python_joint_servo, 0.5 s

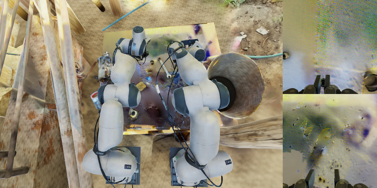R joints 13 42 -11 -98 68 172 -66, 788 -236 127, 61 7 -79, 12 -99 0, 35. L joints -5 63 -7 -56 7 121 -16, 784 98 60, 4 0 -100, 7 -100 0, 11. Camera 75 25 1150, 34 6 -94, 2 -100 -6
right.servo_j([0.221, 0.724, -0.190, -1.711, 1.191, 3.003, -1.156])
right.gripper.move(0.035)
left.servo_j([-0.084, 1.103, -0.121, -0.974, 0.128, 2.105, -0.286])
left.gripper.move(0.011)

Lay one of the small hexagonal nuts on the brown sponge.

right.servo_j([0.221, 0.724, -0.190, -1.711, 1.191, 3.003, -1.158])
left.servo_j([-0.037, 0.617, -0.126, -1.792, 0.112, 2.466, -0.318])
left.gripper.move(0.000)
